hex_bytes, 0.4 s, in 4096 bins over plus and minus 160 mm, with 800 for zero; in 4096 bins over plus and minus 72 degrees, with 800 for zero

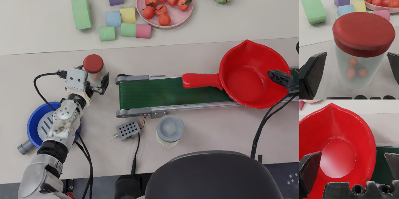R 330 565 258, -36 68 64, 93 27 23, 84. L -162 670 312, 26 33 91, 96 -2 -27, 77. Camera 730, 0 95 32, 100 0 0

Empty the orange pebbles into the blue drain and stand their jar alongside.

7D02E486E97D96C59A0017C78008AA7FF7FC7F8967
